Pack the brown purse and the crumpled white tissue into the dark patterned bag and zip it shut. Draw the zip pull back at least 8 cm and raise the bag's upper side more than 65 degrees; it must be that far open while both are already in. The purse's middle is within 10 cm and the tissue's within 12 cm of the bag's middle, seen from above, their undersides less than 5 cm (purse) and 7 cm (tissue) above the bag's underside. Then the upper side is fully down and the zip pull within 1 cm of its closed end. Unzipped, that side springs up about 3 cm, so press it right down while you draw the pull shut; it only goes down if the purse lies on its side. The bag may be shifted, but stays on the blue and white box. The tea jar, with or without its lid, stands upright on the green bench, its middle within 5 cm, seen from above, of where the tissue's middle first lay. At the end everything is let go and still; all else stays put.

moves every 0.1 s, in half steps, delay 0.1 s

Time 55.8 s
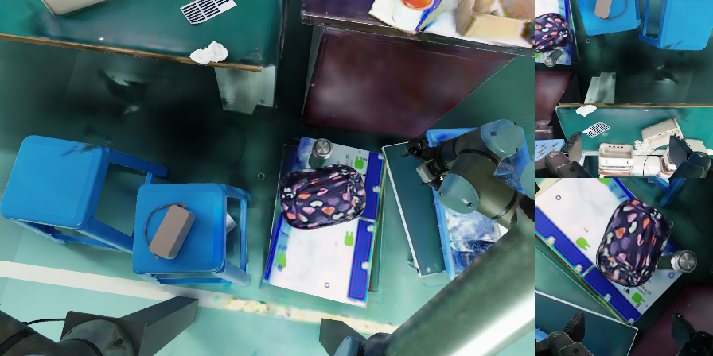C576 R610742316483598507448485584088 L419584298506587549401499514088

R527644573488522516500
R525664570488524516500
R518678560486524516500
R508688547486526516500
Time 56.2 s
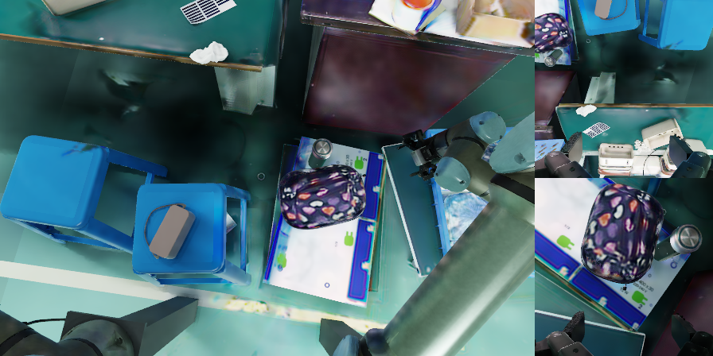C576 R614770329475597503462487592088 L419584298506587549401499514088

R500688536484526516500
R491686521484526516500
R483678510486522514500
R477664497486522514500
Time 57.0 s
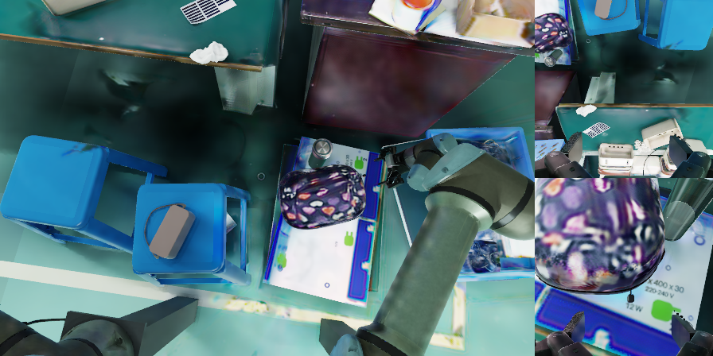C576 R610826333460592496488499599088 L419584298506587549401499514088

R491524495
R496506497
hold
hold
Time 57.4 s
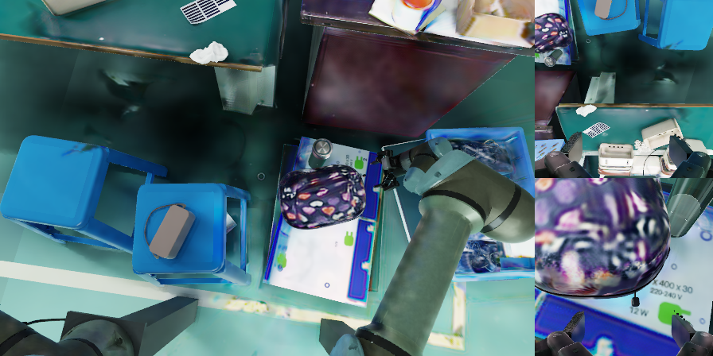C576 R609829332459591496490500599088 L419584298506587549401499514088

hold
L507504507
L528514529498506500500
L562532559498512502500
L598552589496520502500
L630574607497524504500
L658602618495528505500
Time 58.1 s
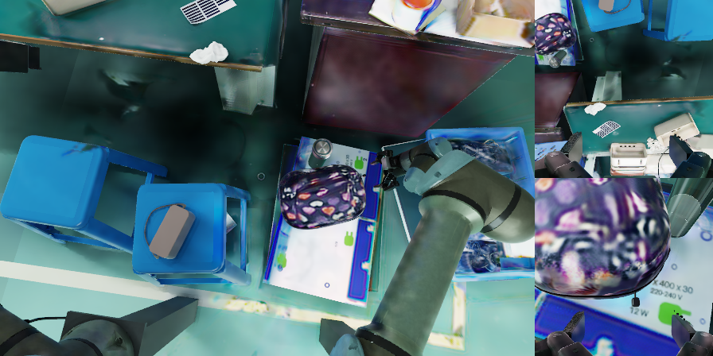C576 R609829332459591496490500599088 L434592312510588547403498524088

L681628615495532505500
L698658605495536505500
L710682587493540505500
L714706566493540507500
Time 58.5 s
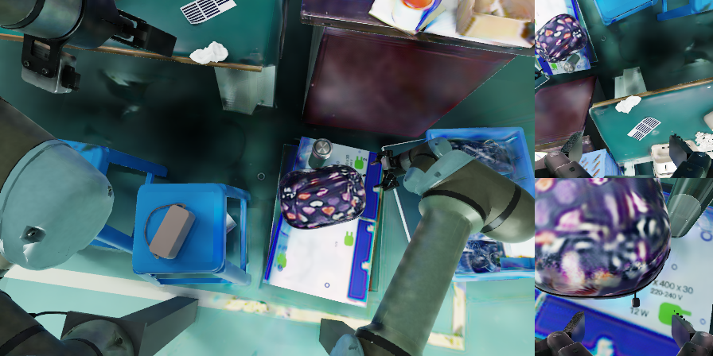C576 R609829332459591496490500599088 L468618331517590541410497544088

L708720539493540507500
L695728512495538507500
L676732486495538505500
L651726467495536505500
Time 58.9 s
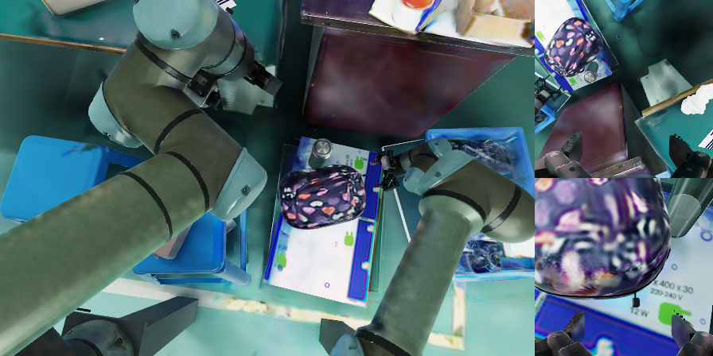C576 R609829332459591496490500599088 L504658335522592533424496565088

L625708452497532504500
L598684446497528504500
L574654447497524504500
L549616456496518502500
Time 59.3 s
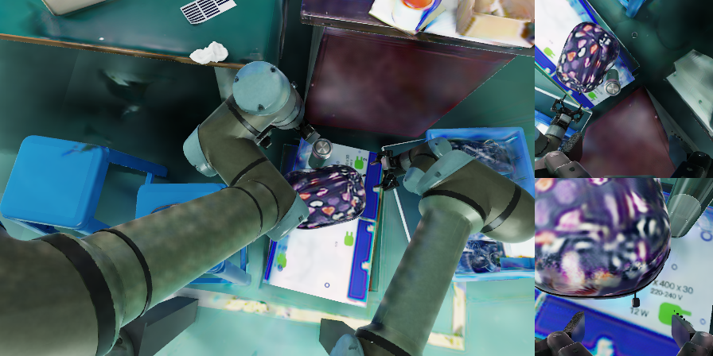C576 R609829332459591496490500599088 L522689328525593527436495576088

L529572470498512502500
L512532486
L503510496
hold
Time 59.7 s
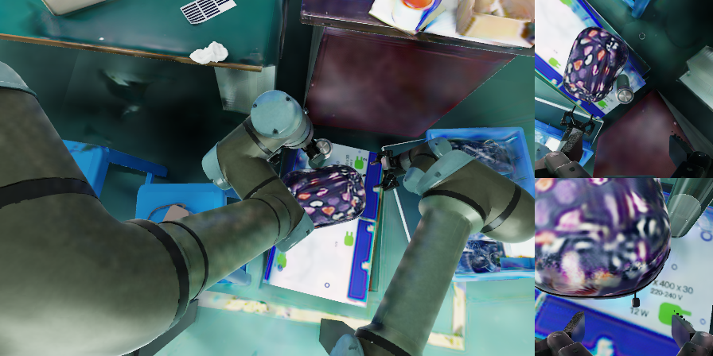C576 R609829332459591496490500599088 L527701323526594524441496581088

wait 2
L506506501
L525522509500502500500
L553544518500508502500
L582572526498512502500
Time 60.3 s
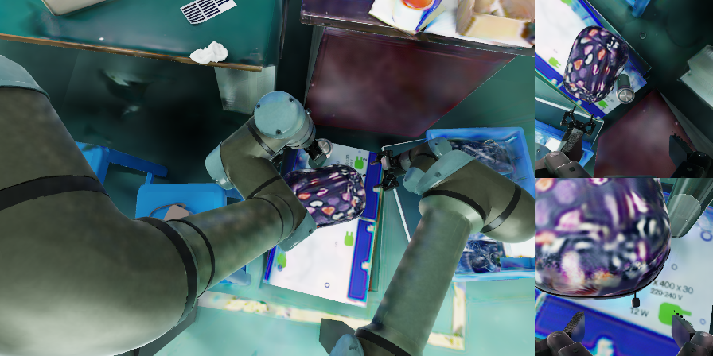C576 R609829332459591496490500599088 L531705324526594524442495582088

L602600528497516504500
L616628528496518502500
L622654523497522504500
L623678515497524504500
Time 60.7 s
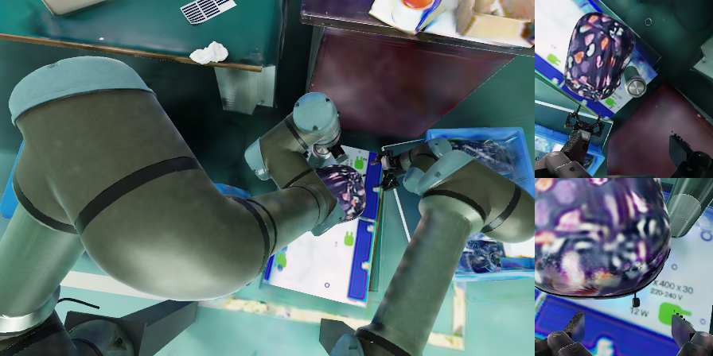C576 R609829332459591496490500599088 L551726329527594519452496588088

L618698506497526504500
L606714495497528504500
L588724481497528504500
L569726469495526505500
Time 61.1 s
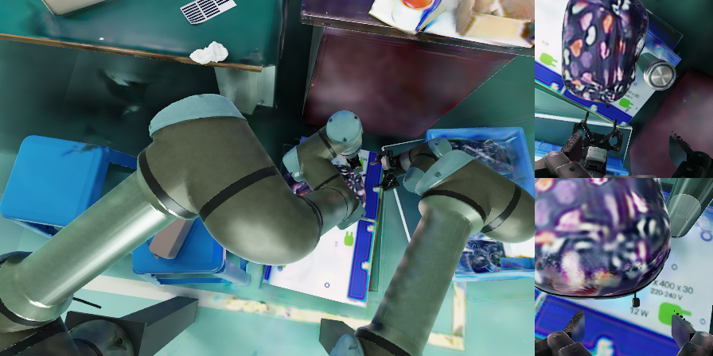C576 R609829332459591496490500599088 L571763330527596513468497595088

L549720458494524503500
L533706454496524502500
L516690448496522502500
L502666449496518502500
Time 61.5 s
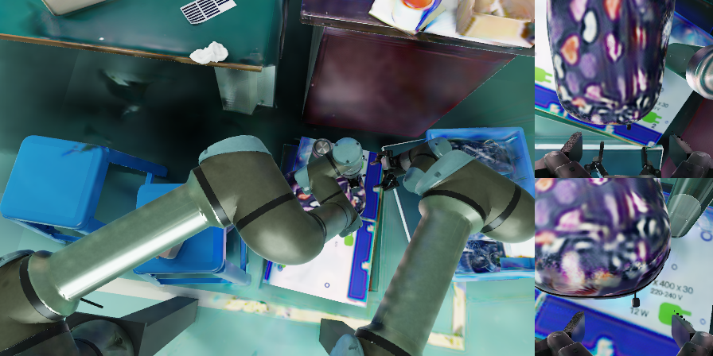C576 R609829332459591496490500599088 L578796323527596507480498598088

L494636454496514502500
L492600465498512502500
L493560477500508500500
L495526489
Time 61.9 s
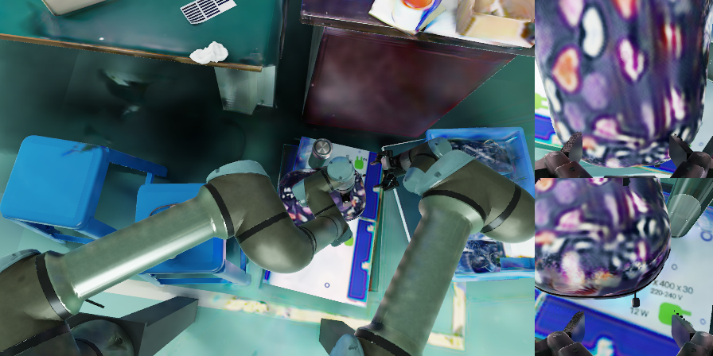C576 R609829332459591496490500599088 L577819315526597503489500599088

L500506496
hold
hold
hold
R498508502500500498460 L500504500500500502460
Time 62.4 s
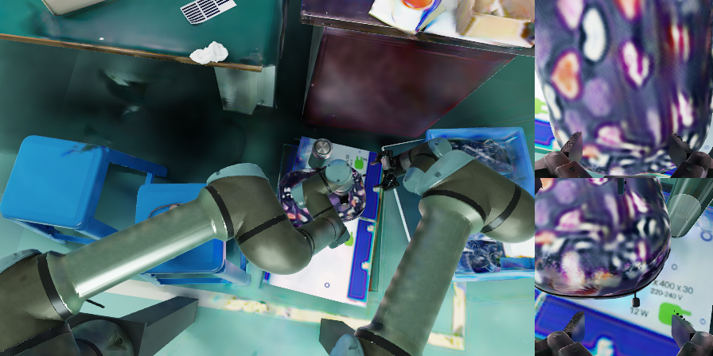C576 R609829332459591496490500599088 L577821315526596503490500600088

R495516505500500498460 L500508500500500502460
R495520507500500498460 L500508500500500500460
R495518507500500500460 L498508500500500500460
R495516505500500500474 L500506500500500500460
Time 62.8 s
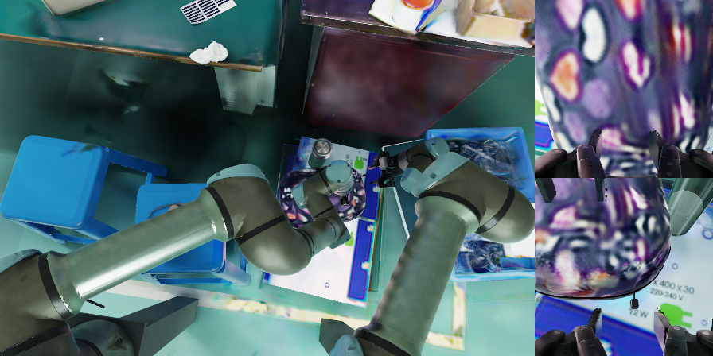C576 R608832333460591496490500599046 L577822314526597503490500600045

R493514505500500500484 L498508502500500500460
R494512503 L498506502500500500473
R497512504 L498506500500500500490
R496512502 L500504502
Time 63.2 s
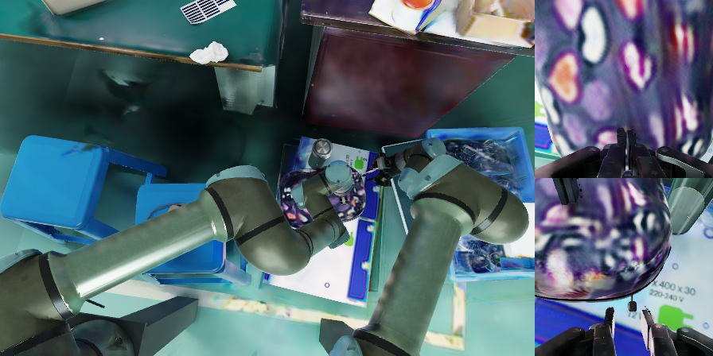C576 R607834333460591496490500599030 L577824314526597503490500600001

R497510504 L498504502
R496508502 L500504502
R496508502 L498504500
R496508502 L498504500
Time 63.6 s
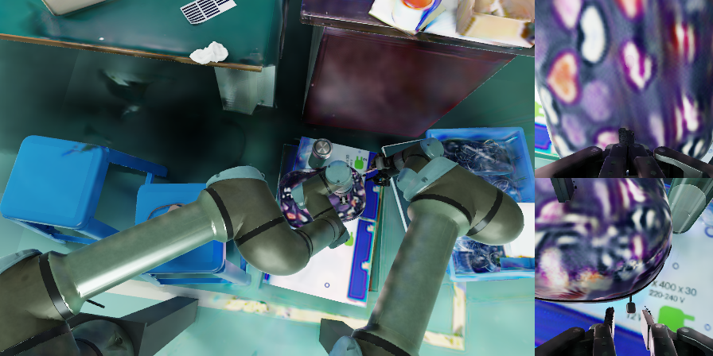C576 R606836334460591496490500599030 L577824314526597503490500600001

R498506502
R498504502 L498502502
R498504502 L498504502
R498504502
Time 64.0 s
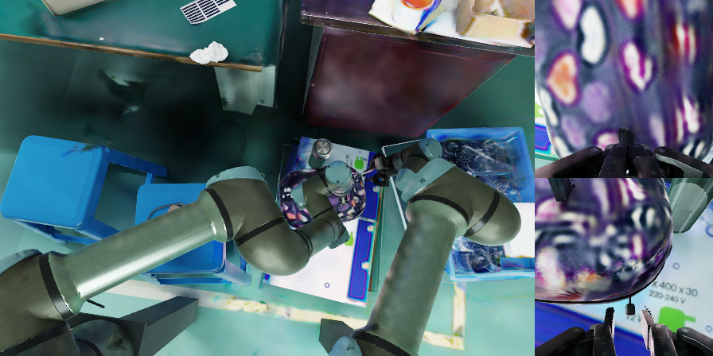C576 R606837334460591496490500599030 L577825314526597503490500600001

R498506502
R498504502 L500502502
R498506502
R498504502 L500502500
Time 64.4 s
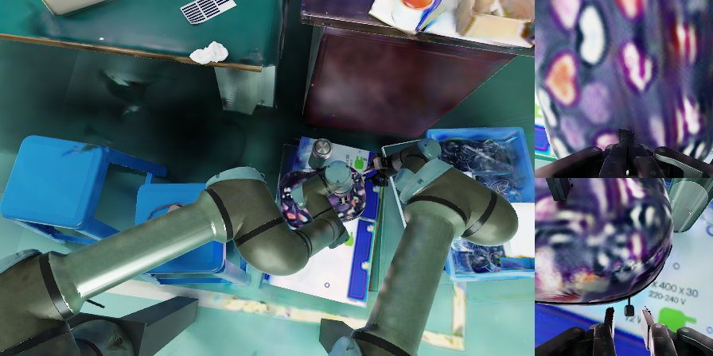C576 R605838334460591496490500599030 L577825315526597503490500600001

R498506502 L498502500
R498504502
R498504502 L502502502
R498504500
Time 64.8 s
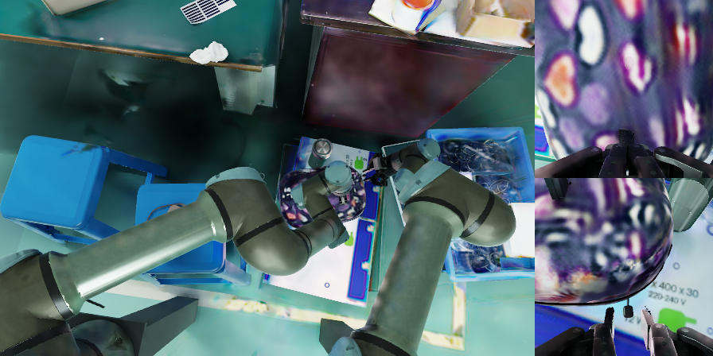C576 R605839335460591496490500599030 L577825315526597503490500600001

R498504502
hold
hold
hold
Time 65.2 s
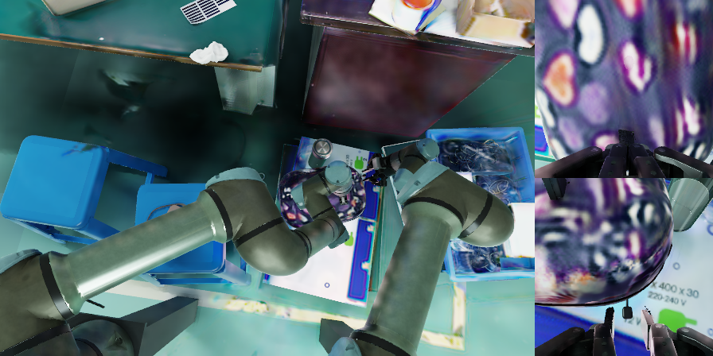C576 R605839335460591496490500599030 L577825315526597503490500600001

hold
R500500500498500500470 L500504498
R500500500500500500470 L500504498
R500500500500500500471 L500504500
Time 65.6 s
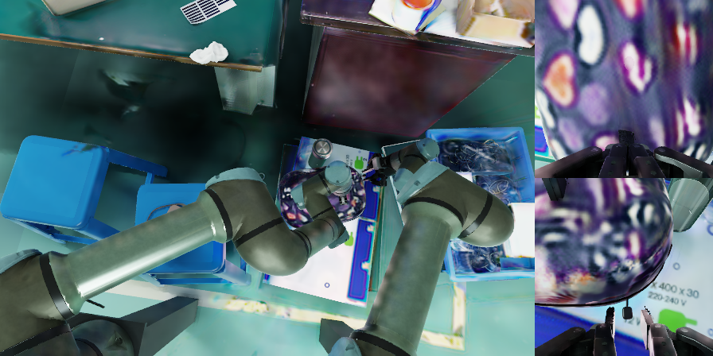C576 R605839335460591495490501599014 L577826315526597503490500600001

R500500498500500500486 L500502500
R500498502500500500490 L500504500
R500498502500500500490
R502498502500500500490 L502504500
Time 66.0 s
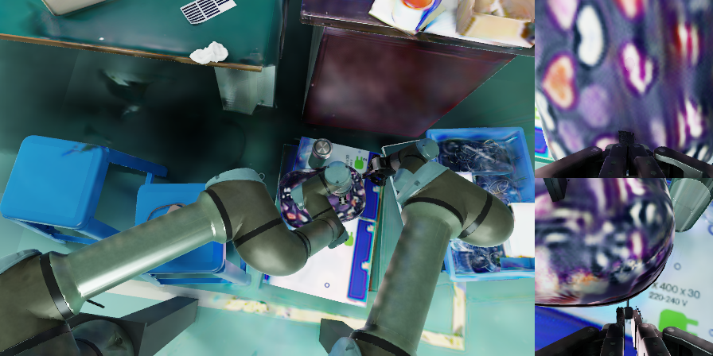C576 R605839335460591496490500599010 L577827315526597503490500600001

L502504500
L500504500
L498506498
L498508498
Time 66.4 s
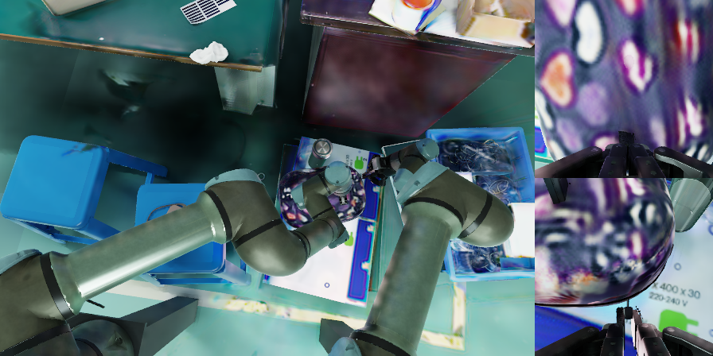C576 R605839334460591495490501599010 L577827315526597503490499600001

L498508498
R500500500 L500500500
L500500500
hold
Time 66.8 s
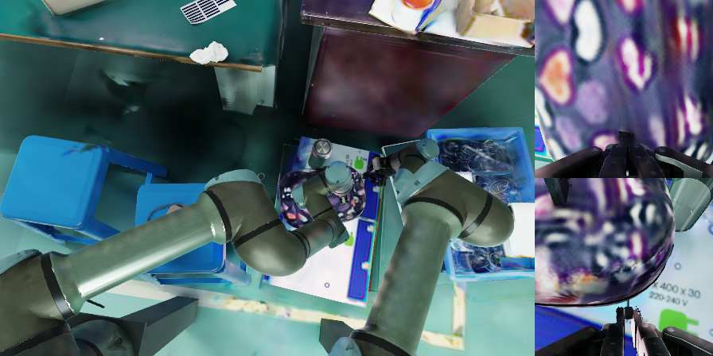C576 R605839335460591495490501599010 L577827315526597503490499600001

hold
hold
hold
R501500488
R501500478
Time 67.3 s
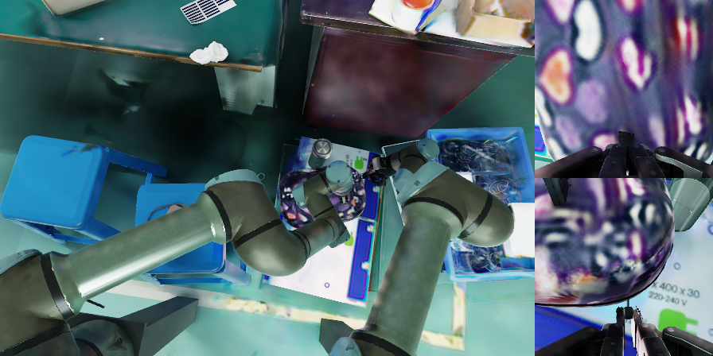C576 R605839334460591496490500599010 L578827315526597503490499600001

R504500467
R504502469
R504502469
R504500469
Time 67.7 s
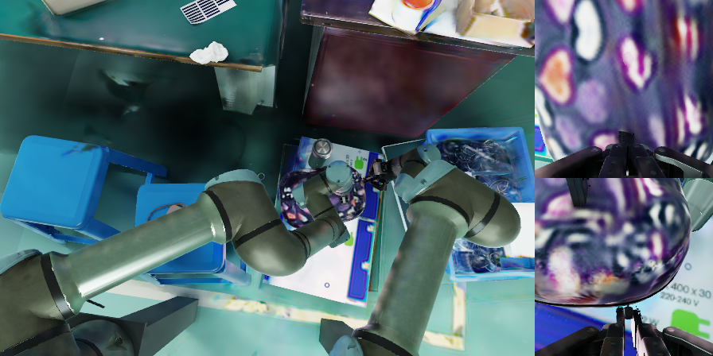C576 R605839329460591496490500599010 L578827315526597503490499600001

R504500467
R504500467
R504500469
R504500469
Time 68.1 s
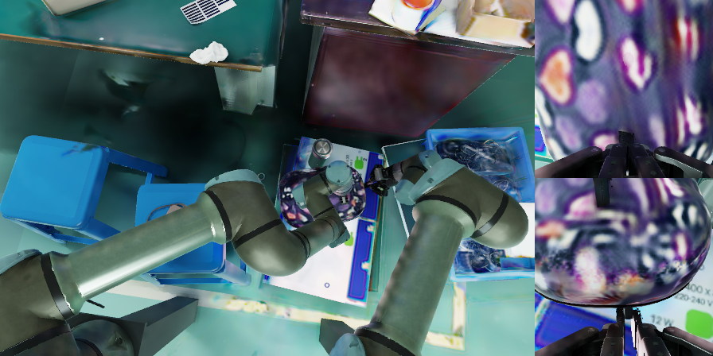C576 R606839323460591496490500599010 L578827315526597503490500600001

R504500469
R505500471
R504500481
R504500483
